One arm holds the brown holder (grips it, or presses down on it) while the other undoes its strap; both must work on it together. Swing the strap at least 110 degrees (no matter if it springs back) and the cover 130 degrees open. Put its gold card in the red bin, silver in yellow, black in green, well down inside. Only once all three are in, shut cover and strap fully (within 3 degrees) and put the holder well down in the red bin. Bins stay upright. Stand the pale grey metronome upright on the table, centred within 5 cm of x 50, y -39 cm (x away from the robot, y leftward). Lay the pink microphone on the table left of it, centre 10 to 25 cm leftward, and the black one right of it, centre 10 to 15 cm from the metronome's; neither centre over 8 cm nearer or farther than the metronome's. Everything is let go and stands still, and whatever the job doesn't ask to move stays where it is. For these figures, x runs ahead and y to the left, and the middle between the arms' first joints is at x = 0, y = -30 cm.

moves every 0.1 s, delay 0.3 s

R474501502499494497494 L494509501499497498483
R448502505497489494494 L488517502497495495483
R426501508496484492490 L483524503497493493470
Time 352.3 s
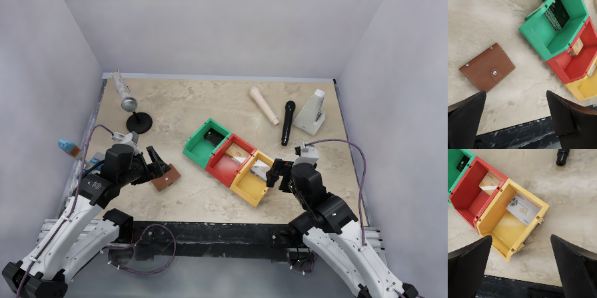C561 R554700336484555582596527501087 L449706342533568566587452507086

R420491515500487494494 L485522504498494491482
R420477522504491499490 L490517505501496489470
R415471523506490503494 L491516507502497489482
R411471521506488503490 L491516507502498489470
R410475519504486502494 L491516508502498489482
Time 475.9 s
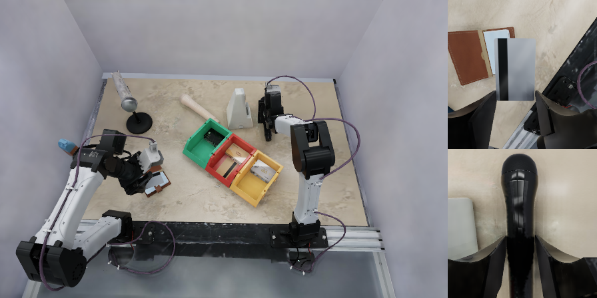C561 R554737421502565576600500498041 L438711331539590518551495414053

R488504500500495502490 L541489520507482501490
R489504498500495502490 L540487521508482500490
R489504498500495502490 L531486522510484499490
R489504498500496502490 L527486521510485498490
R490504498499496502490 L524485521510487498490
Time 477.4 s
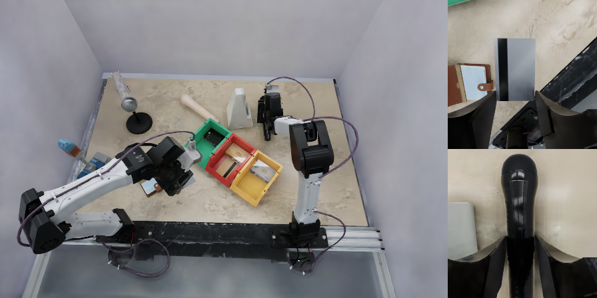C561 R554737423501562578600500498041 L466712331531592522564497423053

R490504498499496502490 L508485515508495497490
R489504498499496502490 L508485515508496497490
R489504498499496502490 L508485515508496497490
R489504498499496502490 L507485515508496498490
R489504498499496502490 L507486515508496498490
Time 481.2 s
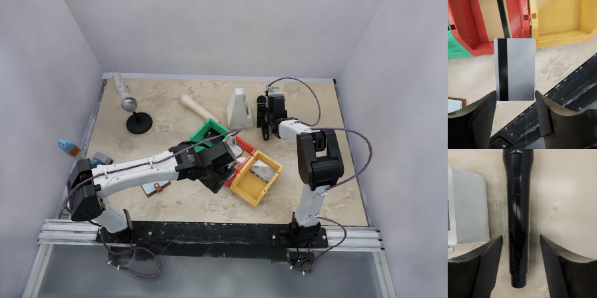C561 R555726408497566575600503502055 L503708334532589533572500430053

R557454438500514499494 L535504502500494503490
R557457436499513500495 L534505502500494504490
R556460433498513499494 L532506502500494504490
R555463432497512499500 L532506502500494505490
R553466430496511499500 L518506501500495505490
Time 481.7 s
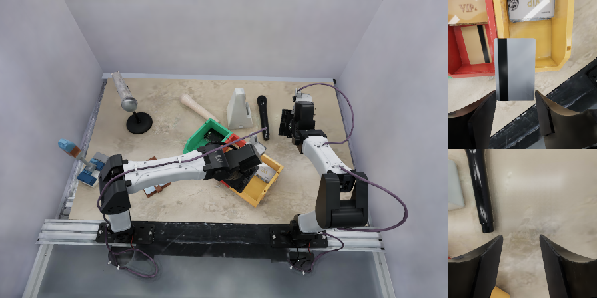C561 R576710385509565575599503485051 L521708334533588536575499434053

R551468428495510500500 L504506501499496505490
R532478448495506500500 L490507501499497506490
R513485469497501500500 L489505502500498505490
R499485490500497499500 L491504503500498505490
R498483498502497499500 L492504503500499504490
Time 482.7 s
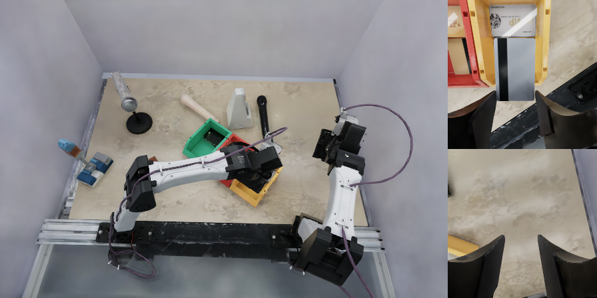C561 R596701357519572567595503470049 L531708333530588536578499438053

R505477503506501497500 L494503503501499503490
R505477504506501497500 L494503503501499503490
R505477504506501497500 L495503503501499503490
R504477504506501497500 L495503503500499503490
R505477504506501497500 L495503503
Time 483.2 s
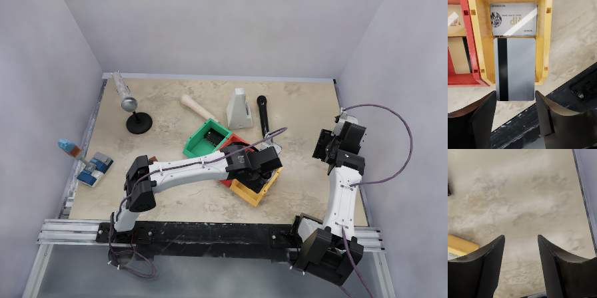C561 R596701357519572567595504470049 L531709333530588537578499438053

R505477504506501497500 L496503502
R505477504506501497500 L496503503
R505477504506501497500 L497503503
R505477504506501497500 L497503503
R504479503505501497500 L497503503
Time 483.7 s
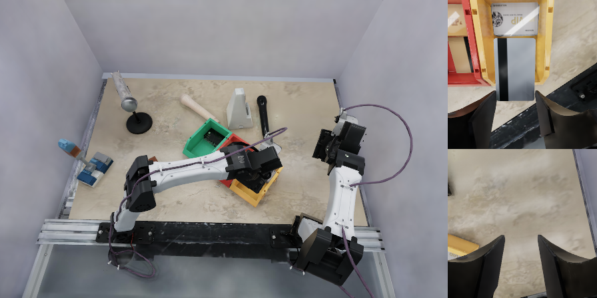C561 R596701357518572567595504470049 L530708334529588537578500438053

R503482502505501497500 L496504503
R503483502504501497500 L496504503
R504483502504501497500 L496504503
R505483502504501497500 L496504502
R505483502505501497500 L496504503
R504483502505501497500 L496504503
R504483502505501497500 L497515503496499505490
R503483502505501497500 L498525503493498508490
R504483502505501497500 L499535503490498510490
R504483502504501497500 L497540500488498511490
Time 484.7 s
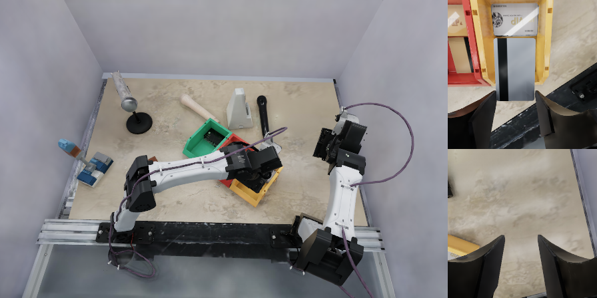C561 R596700357519571568595503470049 L530708334529588537578500438053

R504483502505502497500 L494538501490498508490
R504483502505502497500 L493532502493498505490
R504483502505502497500 L494520501495499503490
R504483502505502497500 L495521501496499502490
R505483502505502497500 L496522502497499501490
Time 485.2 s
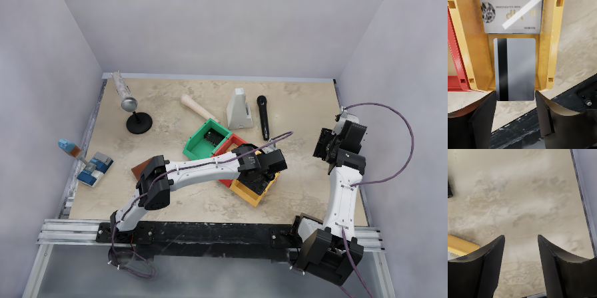C561 R596700357519571568595503470049 L532720334521593530579502439053

R504484502504502498500 L496526503497499502490
R504488502503501498500 L495521503497499502490
R503494501 L498517504
R503496500 L497518504
R503496500 L495521503497499502490
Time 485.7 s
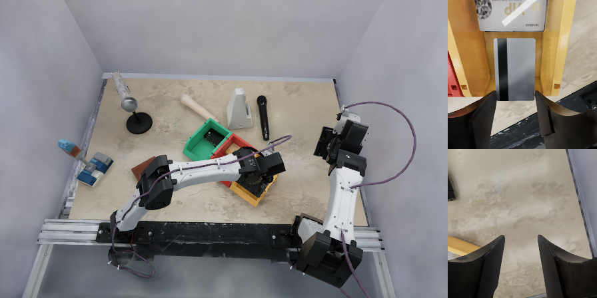C561 R596697358520568570595503470049 L531724333520594529579502439053

R503496500 L494523503497499503490
R503496500 L494523503497499503490
R503496500 L494521503497499503490
R503496500 L494518502497499503490
R502497500 L493515502497499502490
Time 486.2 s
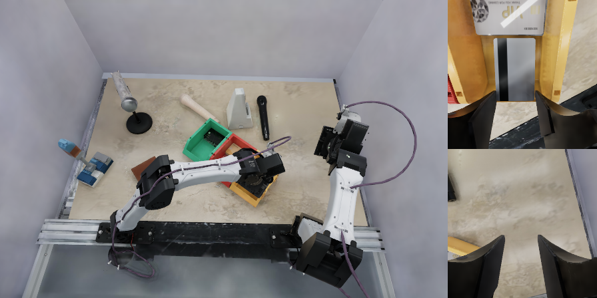C561 R596697358520568570595503470049 L532727334521593529579501439053

L493514502497499502490
L493513502497499503490
L494510503497499502490
L494509503498499502490
L494509503498499502490
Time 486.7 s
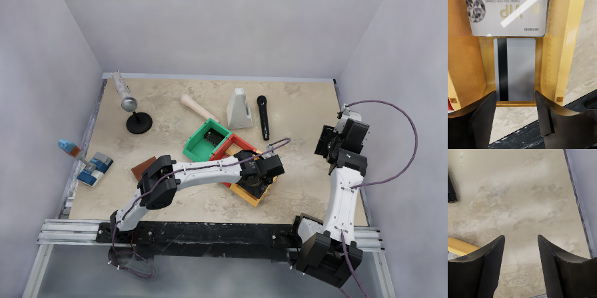C561 R596696358520568571595503470049 L532729333521593529579501439053

L494509503498499502490
L494509503497499502490
L494509503497499502490
L494509502498500502490
L494509501498500502490
L495509500498500503490
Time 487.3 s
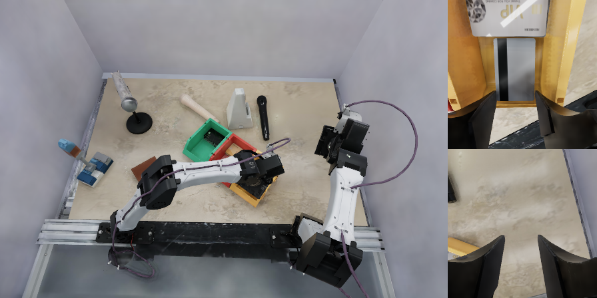C561 R596696358521568570595502470049 L532729334521593529579501439053

L495508500498500502490
L496507500
L496507500
L496507500
L496507500
L496507500
L496507500
L496506500
L497505500
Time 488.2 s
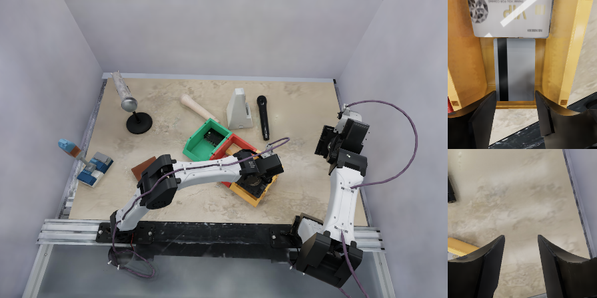C561 R596696358521568570595502470049 L532730334521594529579501439053

L498503500
hold
hold
hold
hold
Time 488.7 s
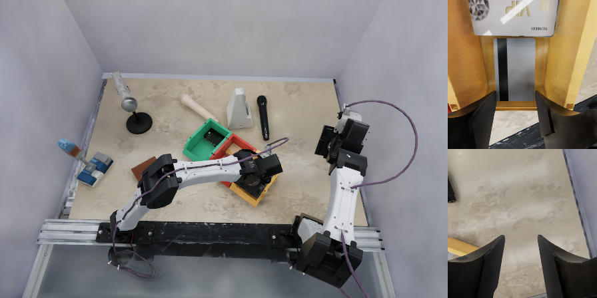C561 R596696358521568570595502470049 L531731334519594527580501440053

L500500500500500500504
hold
hold
hold
hold
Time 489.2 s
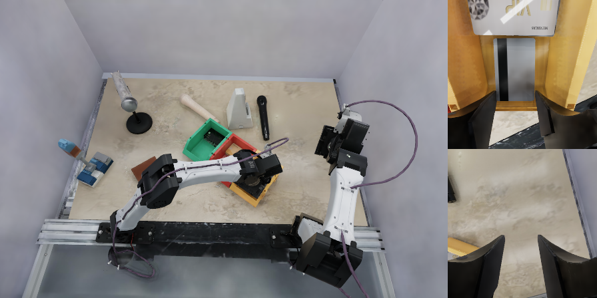C561 R596696358521568570595502470049 L531731334519594527580501440053

L500499500500500500514
L500499500500500500505
hold
L500499500500500500495
hold
hold
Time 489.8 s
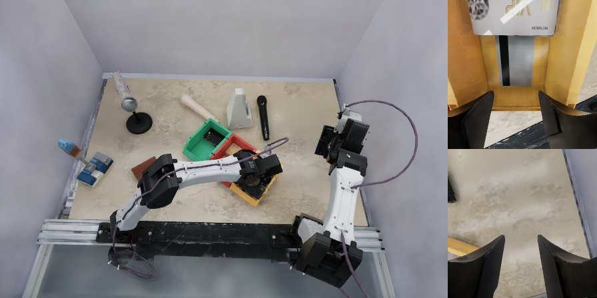C561 R596696358521568570595502470049 L531731334519594527580501440058

hold
L500493500500500500506
L501487501501500500506
L501471502
L503456503502500498500
L500446502504498498500
L493444500504495499500
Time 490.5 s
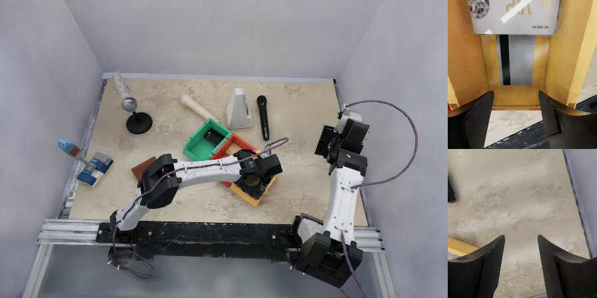C561 R596696358521568570595502470049 L530730334519594527580502440063

L477447498503488500500
L467448498504480500500
L452460502501475501493
L443468506500472501493
L436479511497471501489
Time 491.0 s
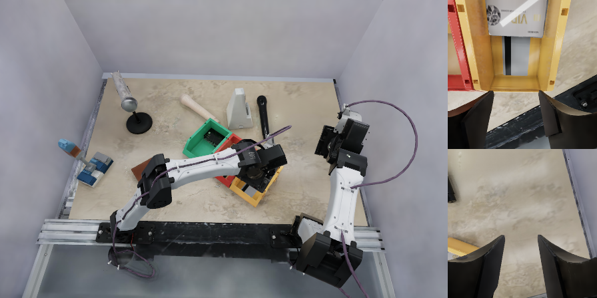C561 R596696358521568570595502470049 L530716335518594530584501445063

L434487515496470502494
L437491515496470501491
L441492511496471501495
L442492508495472500491
L443491507495472500494
